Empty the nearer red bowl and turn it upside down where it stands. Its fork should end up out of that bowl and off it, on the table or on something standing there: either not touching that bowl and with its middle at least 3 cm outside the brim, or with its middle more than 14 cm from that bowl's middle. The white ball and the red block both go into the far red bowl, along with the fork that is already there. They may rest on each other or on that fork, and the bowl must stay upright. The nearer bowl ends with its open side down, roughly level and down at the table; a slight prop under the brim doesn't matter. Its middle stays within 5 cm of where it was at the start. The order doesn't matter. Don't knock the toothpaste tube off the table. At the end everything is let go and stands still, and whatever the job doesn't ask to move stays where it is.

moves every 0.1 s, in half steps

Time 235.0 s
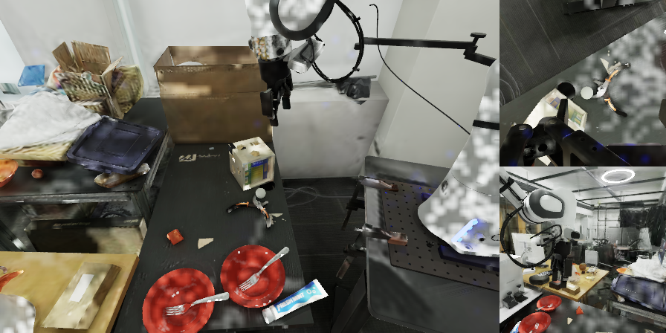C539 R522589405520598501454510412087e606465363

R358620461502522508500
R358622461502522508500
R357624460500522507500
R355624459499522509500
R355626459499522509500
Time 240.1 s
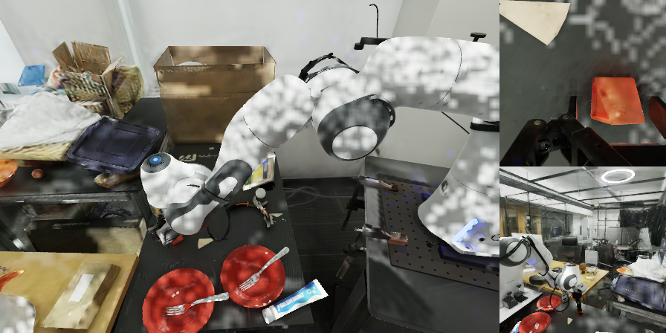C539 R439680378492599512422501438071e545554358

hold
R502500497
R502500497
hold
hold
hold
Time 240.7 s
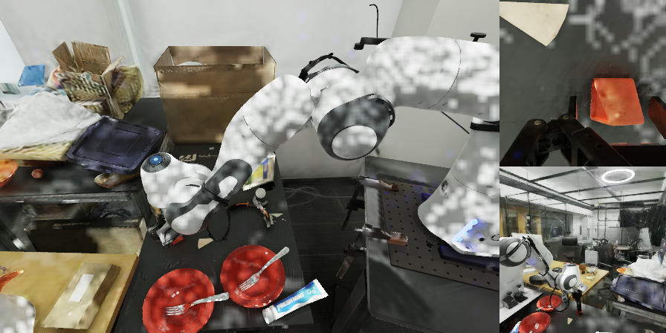C539 R439680377492599511422501438071e545554358

hold
R501498498500500500460
R501498498500500500460
R501498498500500500460
R503498499500500500460
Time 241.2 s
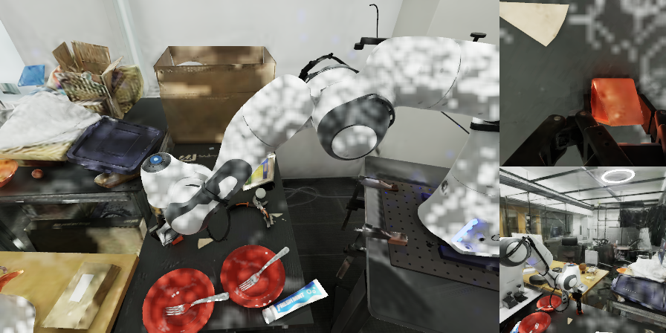C539 R439680377492599511422501438047e545554358

R502498501500500500460
R503500499499500497461
R503500499499500497462
R503500499499500497462
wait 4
R506462494
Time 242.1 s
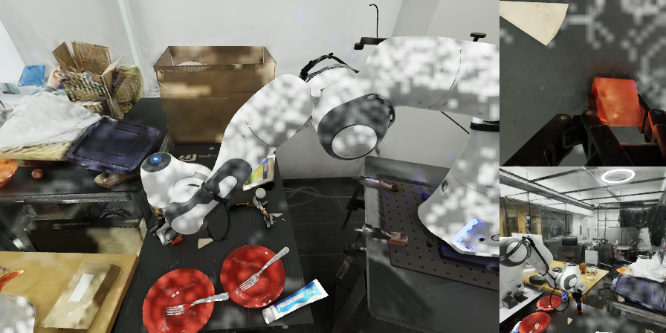C539 R439680377492599511422501438038e545554358

R508426491
R514374480
R521334468500498500490
R536348419501490498490
R552380375501482498490
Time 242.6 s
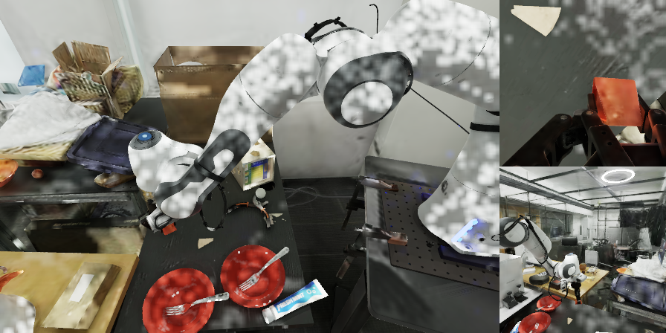C539 R438661371492599510423500436038e545536355

R565430339501476498490
R567468326503474499490
R562488328503474502490
R555494335504476505490
R542518362503480506490
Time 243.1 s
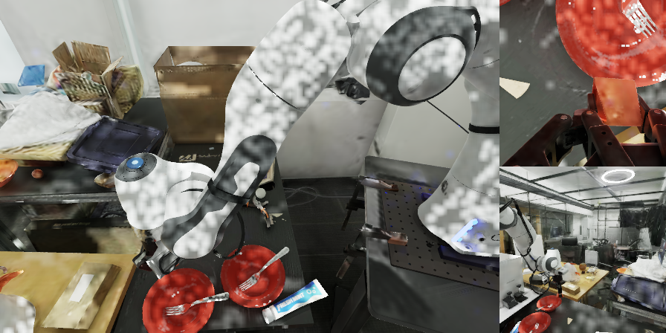C539 R448656340494599508435502424038e548522342

R531542384503482506490
R515572435500490507490
R500598472502496508490
R486596501501500510490
R475584511501502510490
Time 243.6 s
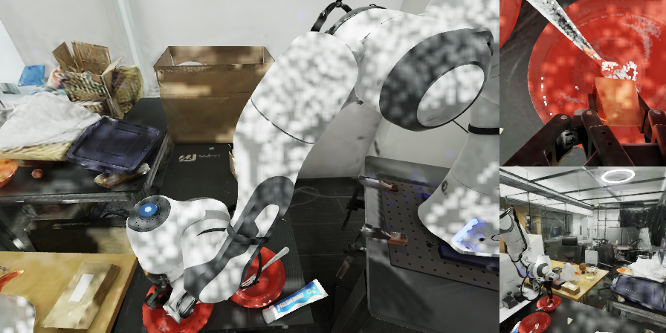C539 R457669323495600508442503419038e548527334

R466556510501502510490
R461534507501502510490
R461516507500502512490
R464506506501502510490
R466504506501502510490
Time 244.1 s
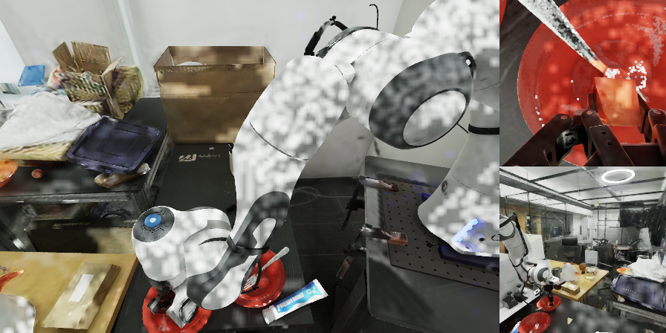C539 R456674324494600508442503419038e547533334

R469504505501502510490
R473504507501502510490
R473506507501502510490
R477506507502502508490
R483506506
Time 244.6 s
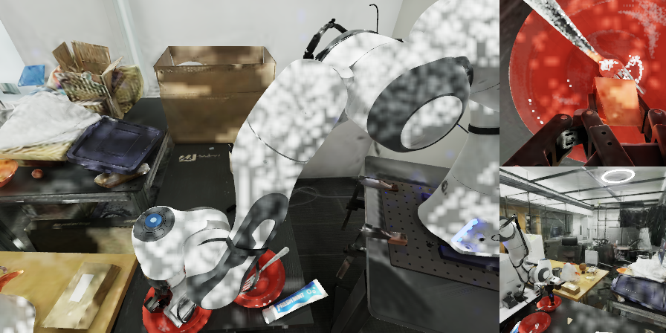C539 R453674324491599508441501419038e547534334

R489504503
R496500500
hold
R501496498
R503496499
R503498499
R504498500
R504498500
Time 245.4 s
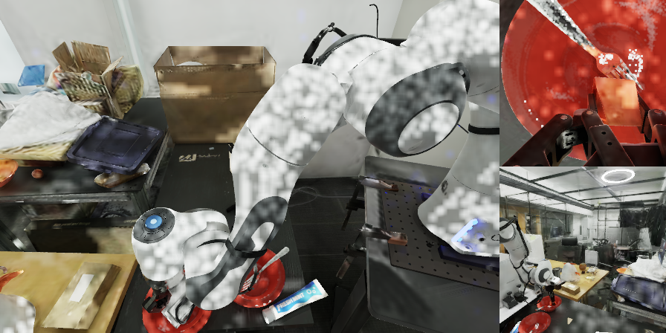C539 R452675325490599508441501419038e547535334

R504498500
R504498500
R504498500
R504498500
R504498500499502497520
R504498500499502497520
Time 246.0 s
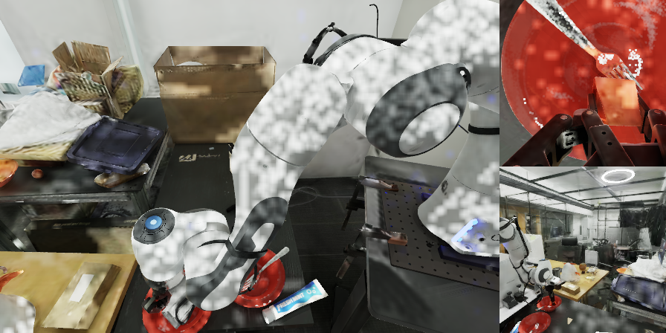C539 R452675325489599509441501419041e547535334

R504498500499500497520
R504498500499500497512
R504498500
R504498500
R504498500
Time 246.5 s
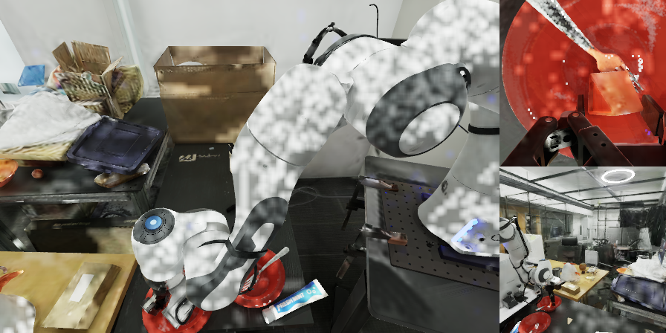C539 R452675325490599509441501419058e547535334

hold
hold
hold
hold
hold
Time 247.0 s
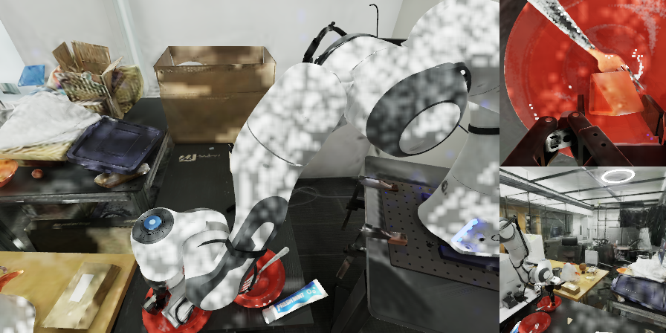C539 R452675325490599509441502420058e547535334

R505462496
R509426493
R534402525499512502500
R562388557501524503500
R591418602502540504500
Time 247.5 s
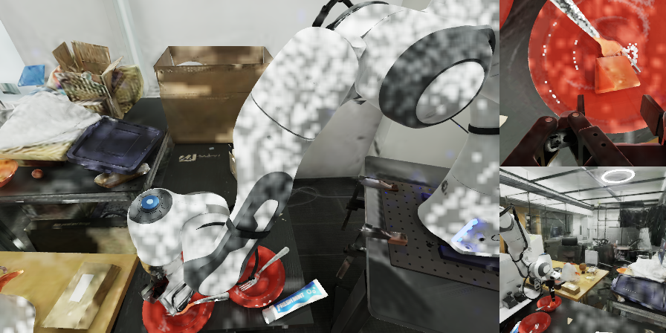C539 R453665327490599509438501422058e548525335

R606452635503550506500
R616482650504556509500
R615500651503558511500
R610504648504558514500
R602500646503558515500
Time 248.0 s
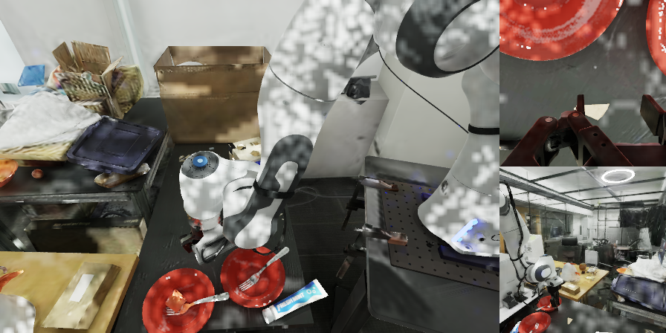C539 R474661358493599516414502450058e552510339

R596496645503558515500
R591494644503558515500
R589492645503558515500
R585492647503558515500
R582492648503558515500
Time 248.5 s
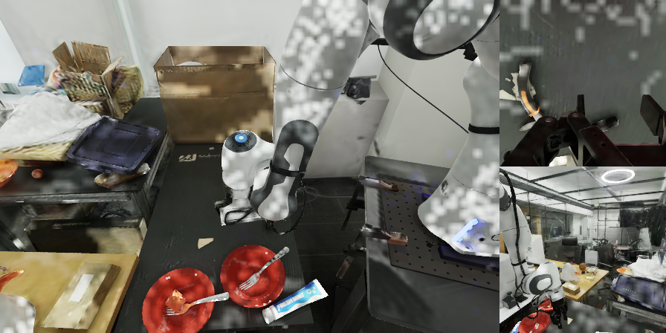C539 R492663384495598520402499481058e553507345

R581494650503558515500
R578494651504558516500
R577496652504558516500
R562494632505550515500
R547494609505542515500
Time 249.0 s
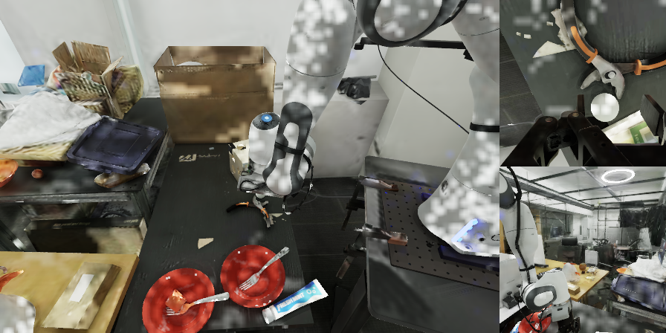C539 R513663414499597524402494520058e553506359

R523494576505530512500
R507494551505520512500
R493494528504512509500
R484494516504506509500
R482494510504504509500
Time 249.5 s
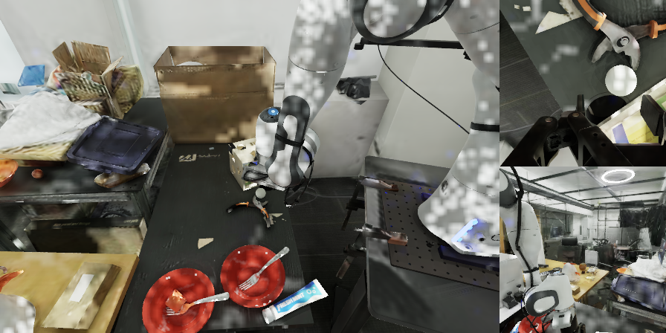C539 R517663422500597524405493531058e554506364

R481494509504502509500
R481494509504502509500
R481494509505502508500
R484496507503502506500
R491500504
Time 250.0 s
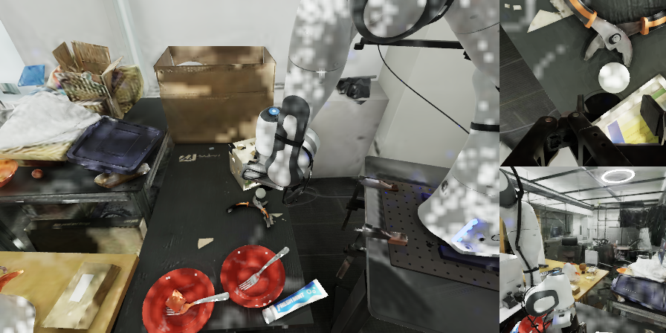C539 R515662423498597526406489531058e554506364

R494502503
R497504501
R499504502
R499504502
R499504502
R499504502
R499504502
R499504502
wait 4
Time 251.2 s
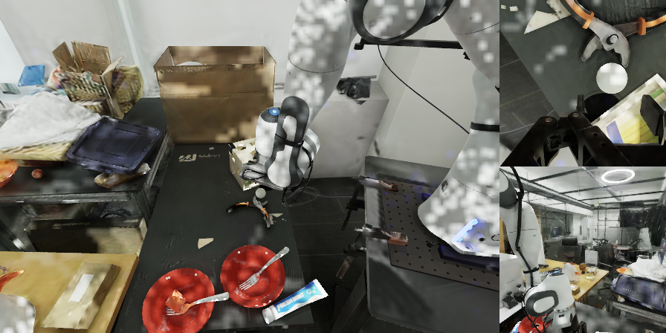C539 R515663423497597526406489532058e554507364

hold
hold
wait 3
R491522504508496498509
R480546507516494493509
R481570517516494493506
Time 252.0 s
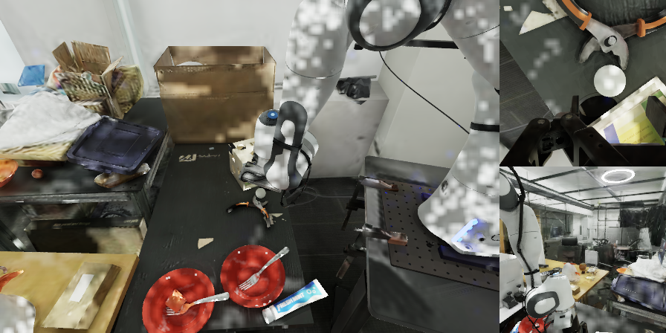C539 R514666423497596528405489530067e552510363

R484584523515496495500
R488576528511498497500
R492560533508498498500
R493538528505498499500
R491520523
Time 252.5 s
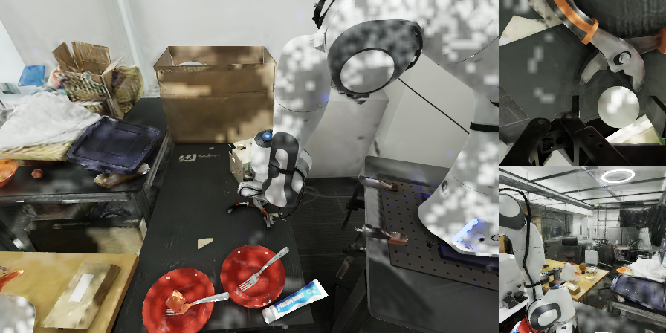C539 R513678425499595531405490529067e547523361

R492506518
R493500512
R495496509
R497496505
R500496504
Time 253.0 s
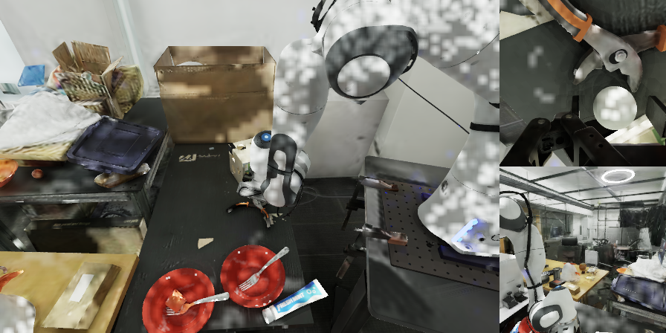C539 R512679427499595532405489529067e547525361

R500496504
R500496504
R500496504
R501496503
hold
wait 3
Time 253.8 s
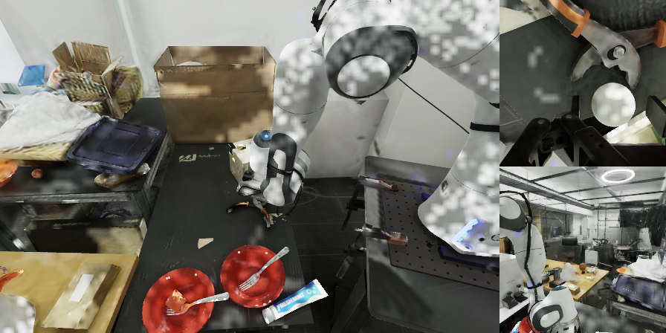C539 R512679427499595532405489529067e547525361

R501500498501500498460
R501500498501500498460
R503500499501500498460
R503502499500500500460
R504502500500502500460
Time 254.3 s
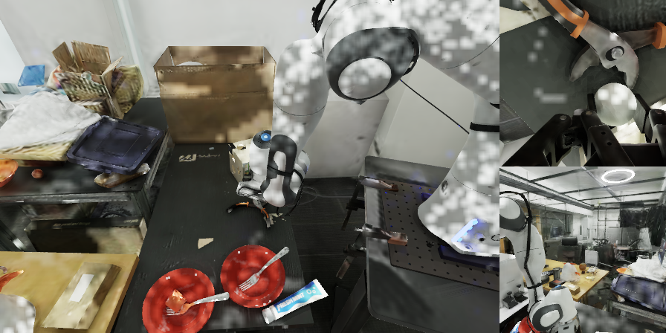C539 R511678427499594533405489528039e547525360

R504502500500502500461
R504502500500502500461
R504502500500502500461
R504502498
R504502498
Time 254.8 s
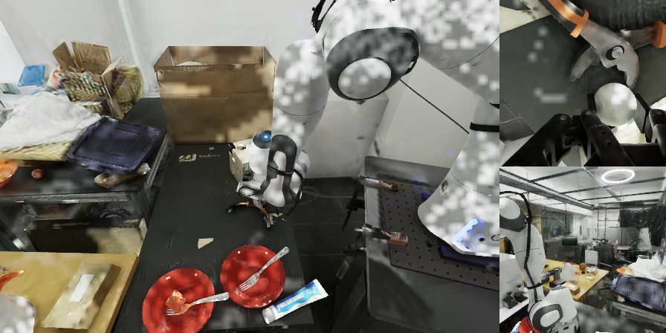C539 R512678427499594533405489528039e547525360

R504502498
R504502498
R513492494
R524482491
R523454481
R517424471
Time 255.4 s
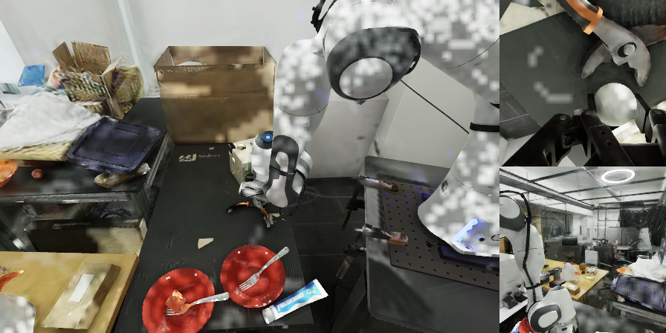C539 R515678427500594534405490528039e547523359

R504396461
R497378454
R488372433494498503490
R485376415491498499490
R466402380487496499490
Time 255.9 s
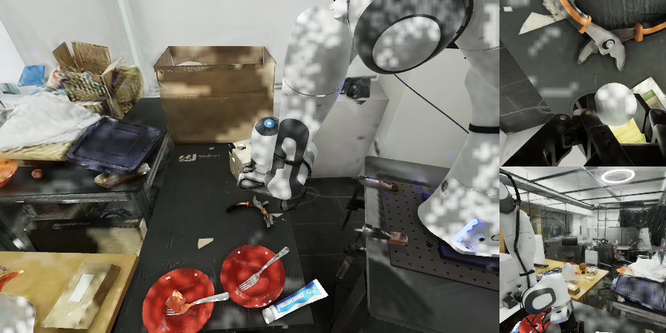C539 R512661419499594534404489527039e551510350

R448428356485494498490
R433456338482492499490
R425472335482490499490
R418480340483490497490
R411484343480490498490
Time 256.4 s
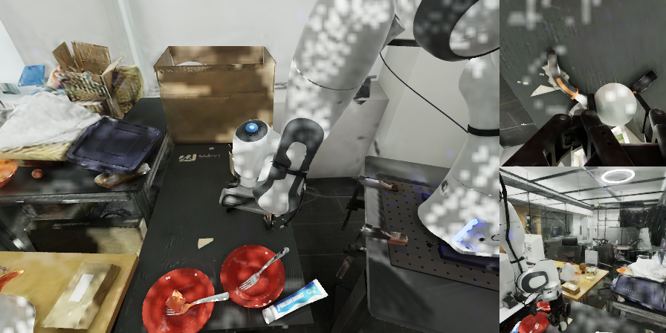C539 R501656390499596526403493521039e557503336

R404486344480490498490
R401486344480488498490
R400486346480488498490
R398488345482488499490
R397492347482490499490
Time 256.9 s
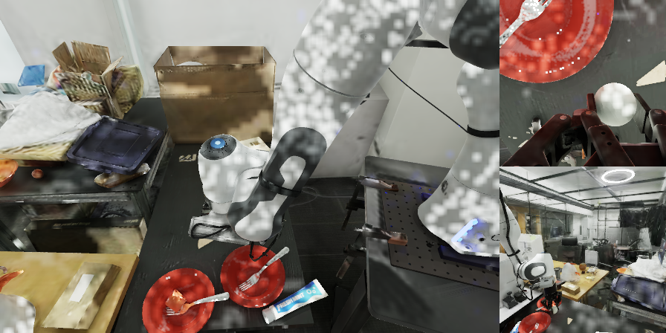C539 R485654360499599516401497514039e558504329

R397496347483490497490
R395502348483490497490
R395504348485488498490
R392506348485488498490
R392508348485488498490
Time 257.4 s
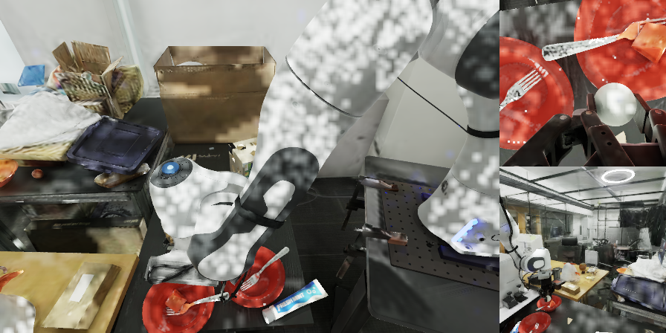C539 R470654330500600506400500507039e557511324

R404540372487490499490
R415570396488492500490
R436600439493496500490
R453618470
R464602490
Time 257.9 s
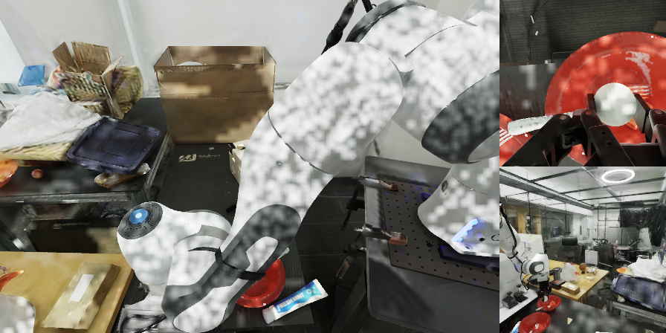C539 R462668315502600503400501502039e552527321

R465576496
R464542495494502503490
R463518492492502505490
R467500490492502505490
R471494490494502503490
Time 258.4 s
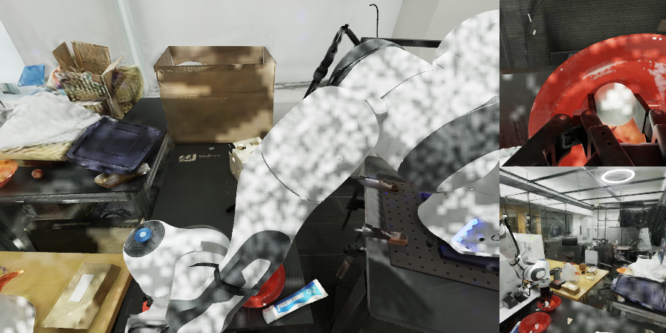C539 R461677315502600503400502502039e551537322

R475492492494502503490
R477492491494502503490
R481492493492502502490
R481492493493502500490
R481494496495500501490
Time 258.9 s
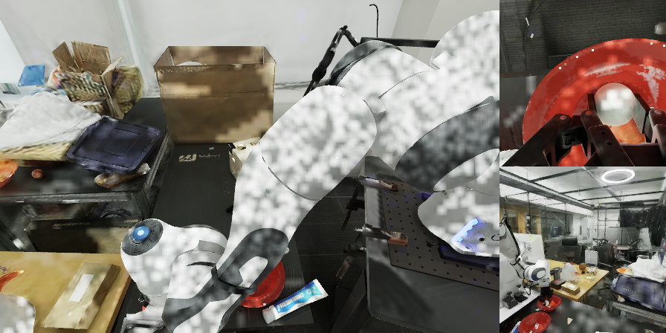C539 R459676314501600501400501503039e550538323

R487496499
R497498498
hold
R504502498
hold
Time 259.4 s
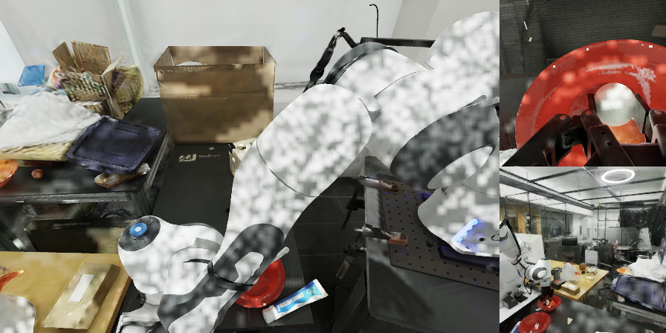C539 R457676314500600500400500504039e550538324

hold
hold
hold
hold
hold
hold
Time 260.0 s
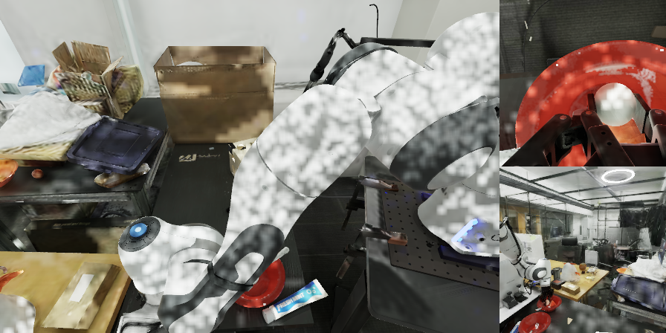C539 R457676314501600500400501503039e550538324

R501498503500500500519
R501498503500500500519
R501498503500500500519
R501498503500500500511
hold
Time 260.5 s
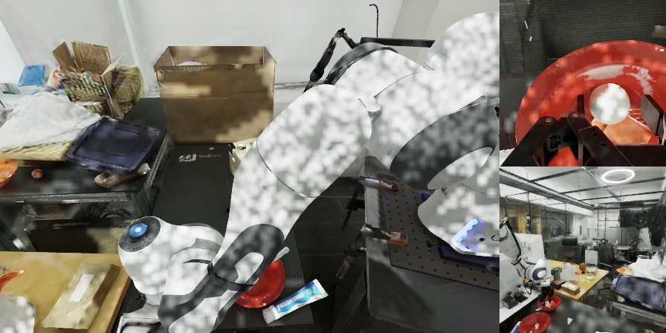C539 R457676314501600500400501502058e550538324

hold
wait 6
R503464499
R503430499
R522396510499482497500
R546376520499462495500
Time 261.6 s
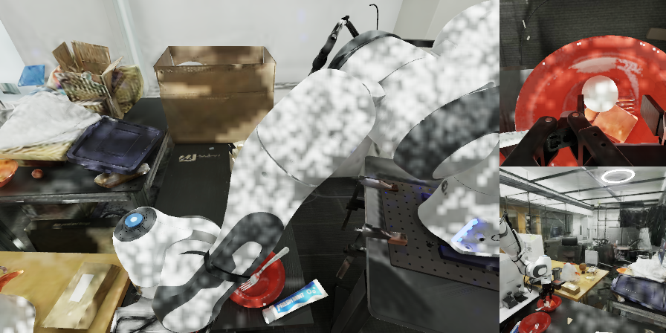C539 R456671314499600499400499501058e550534324

R577398534497442489500
R600430543496428486500
R613462545495420485500
R613482545494416487500
R606488544493414489500
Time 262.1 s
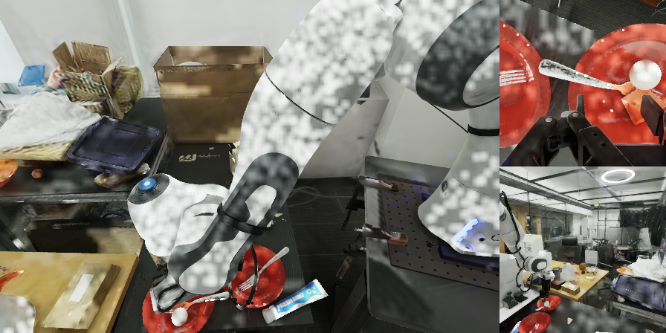C539 R470660323509600499412507453058e552515330

R598488542492414493500
R593486539492414493500
R591486539491414495500
R588484540491414495500
R587484542491414495500
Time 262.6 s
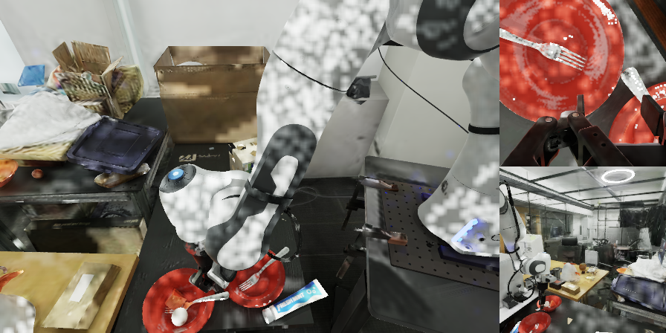C539 R485660331517599500446510417058e554508338

R585484541491416495500
R585486541490416497500
R583486540490414497500
R582486541490414497500
R581486540490414497500
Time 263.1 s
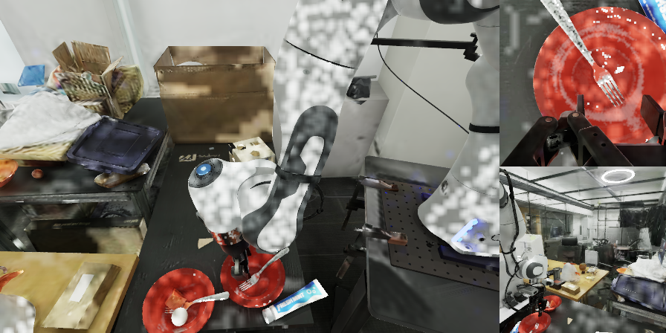C539 R501660340522597506498507400058e556501345

R579484539490416497500
R570484534490424497500
R560484528491434499500
R541484517493450500500
R527486509494464503500
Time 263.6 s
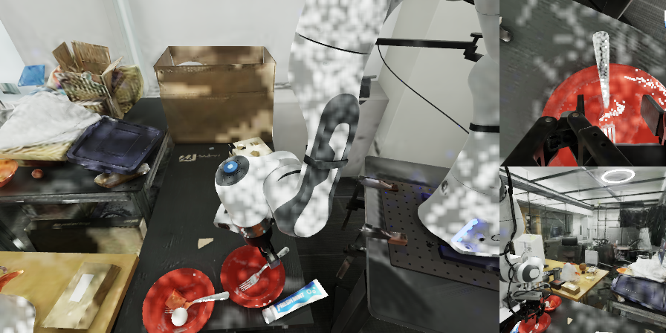C539 R515660347525596513544501410058e559496350

R511486502495480504500
R499488497496488507500
R491490495498494508500
R490490494498496508500
R490490494498498508500
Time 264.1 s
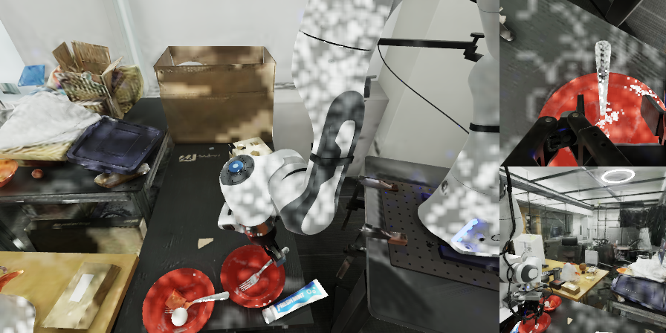C539 R518659348524596514551499414058e560495350

R490492494498498508500
R493492496499500506500
R497494498
R498496499
hold
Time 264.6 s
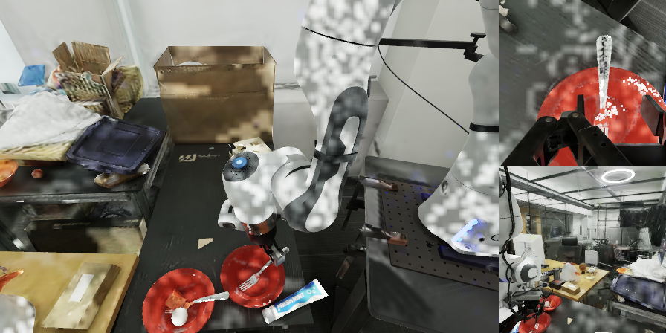C539 R516658348521597513553500415058e561494351

hold
hold
hold
hold
hold
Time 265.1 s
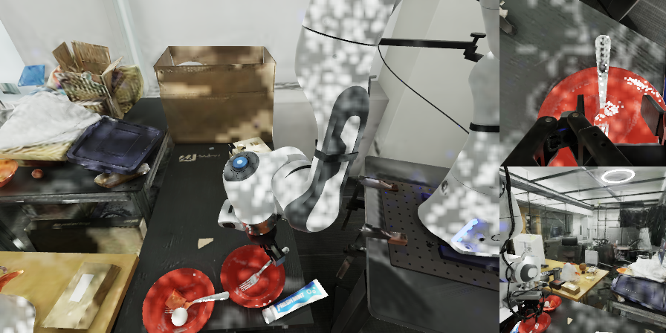C539 R517658347521597513552500414058e561494351

hold
R495520497500496500473
R488538493500492500473
R483556490500490500477
R478570490500488500487
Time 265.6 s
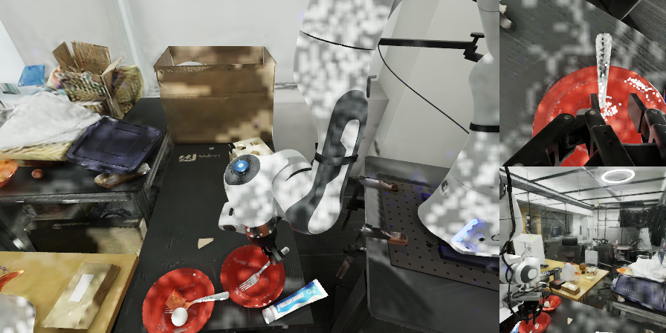C539 R516660347520597513554500416032e559496350

R479576492500490500500
R481578493500492500500
R485570498501494498500
R489560503503494499500
R488548505
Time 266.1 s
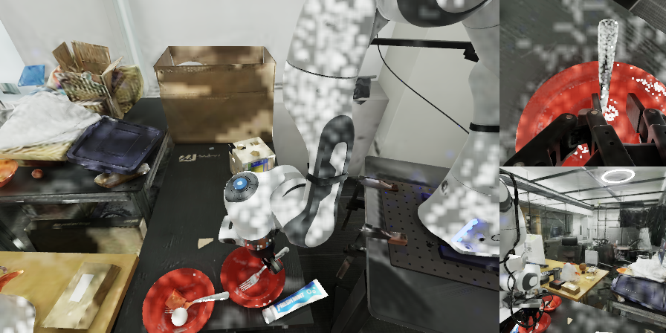C539 R516670346521597512556499417031e555503350

R487538506
R487528506
R486520508
R489516507
R489516507
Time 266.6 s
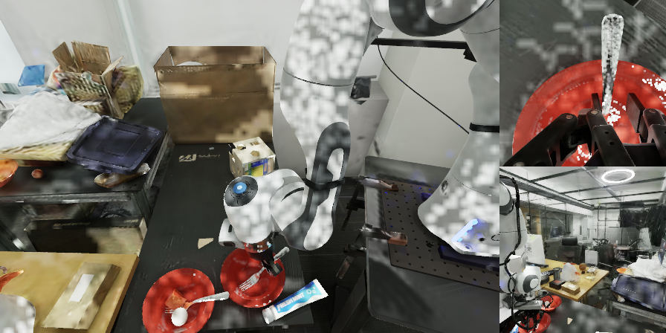C539 R515672346520597513556499417031e553506350

R491514504
R495512501
R497508501
R499504502
hold
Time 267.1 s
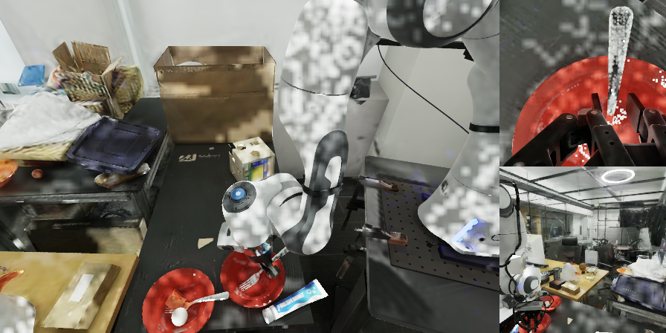C539 R514674346520597515558501418031e552508348

hold
R502496501
R501496498
R503496499
R503496499
R503496499
R503496499
R503496499
R503496499498500499469
R503496499498500499469
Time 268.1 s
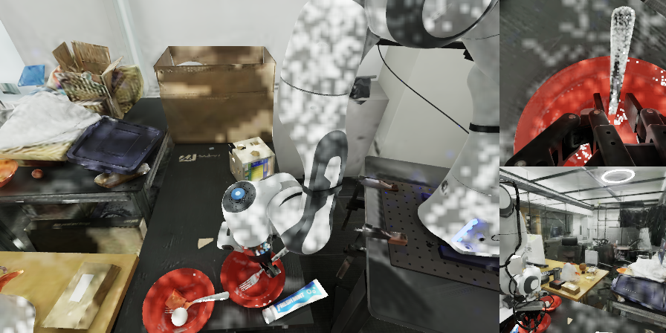C539 R514674347520597515558501418022e552508348

R503496499498500499473
R503496499498502499483
R501496498498502499491
R502496497498502499491
R502496497498500499491
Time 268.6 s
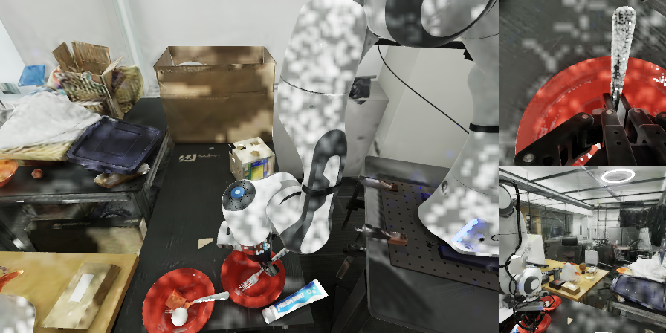C539 R514674347520597514557500418009e552508348

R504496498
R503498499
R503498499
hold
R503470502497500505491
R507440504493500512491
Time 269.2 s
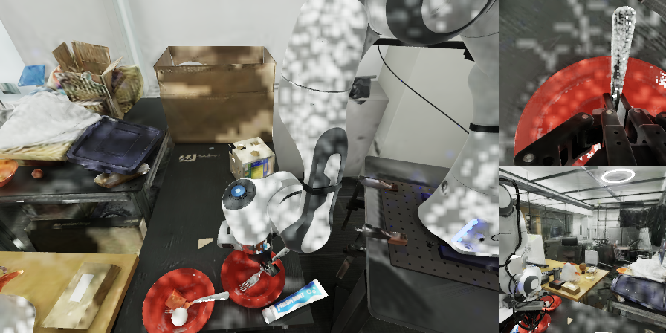C539 R514674346520597514558500418009e553507349

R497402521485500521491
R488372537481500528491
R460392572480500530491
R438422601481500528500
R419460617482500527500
